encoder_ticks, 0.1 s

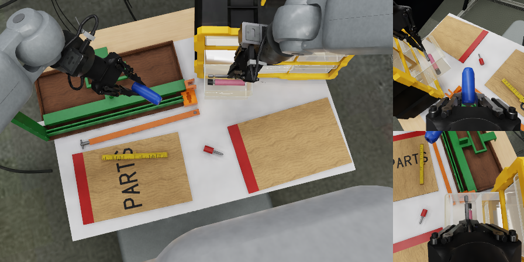R joints 53 48 -125 104 75 -17 -17, 435 -164 214, 10 32 -94, 97 -25 2, 7. L joints -8 -50 57 -82 -9 -19 64, 447 50 245, -21 -54 -82, -64 70 -30, 26. Camera 120 1 1197, 20 -5 -98, -25 -97 0
2653,2600,625,3235,2899,1852,1855,7,1956,1483,2700,1114,1949,1830,2779,26

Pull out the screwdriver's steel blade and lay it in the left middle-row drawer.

2608,2611,627,3216,2895,1869,1874,0,1956,1483,2700,1114,1949,1830,2779,0
